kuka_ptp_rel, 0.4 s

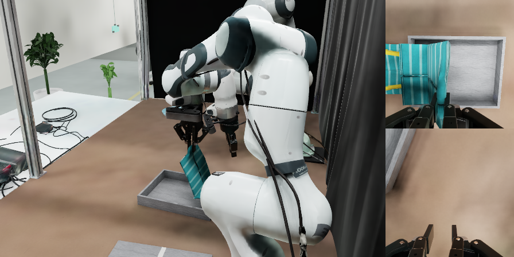R joints -50 14 107 -150 -18 131 50, 182 -213 115, -12 -19 -98, 39 -91 13, 30. L joints 77 -19 -136 -111 -14 124 -137, 298 3 212, 0 0 -100, 100 -8 0, 12. Camera -39 1166 758, 26 -90 -36, -96 -27 0

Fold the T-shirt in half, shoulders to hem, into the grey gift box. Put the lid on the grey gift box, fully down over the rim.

R: PTP_REL {A1 4.87, A2 0.07, A3 0.61, A4 -0.59, A5 -0.82, A6 1.70, A7 -4.71}
R: GRIP(29.7)
L: PTP_REL {A1 6.99, A2 -8.12, A3 -2.61, A4 4.99, A5 -5.74, A6 1.36, A7 6.44}
L: GRIP(0.0)
